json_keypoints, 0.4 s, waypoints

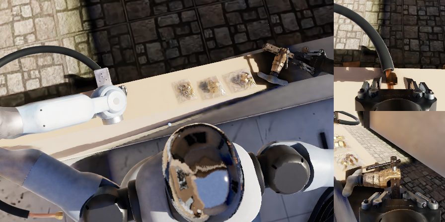R 361 -449 23, 58 67 -47, 80 -57 18, 17. L 376 164 21, 34 0 -94, 1 -100 1, 50. Camera -1 67 1396, 19 -5 -98, -23 -97 0
{"right": {"points": [291.6, -529.3, 78.6, 346.2, -438.4, 19.4, 375.8, -459.3, 26.1]}, "left": {"points": [335.0, 164.6, 133.6, 376.0, 129.5, 20.9, 375.2, 199.2, 20.5]}}

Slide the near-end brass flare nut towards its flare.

{"right": {"points": [290.9, -528.8, 77.4, 337.5, -432.6, 15.9, 383.0, -464.9, 26.1]}, "left": {"points": [335.1, 165.2, 133.6, 376.0, 146.0, 20.7, 375.5, 184.6, 20.6]}}
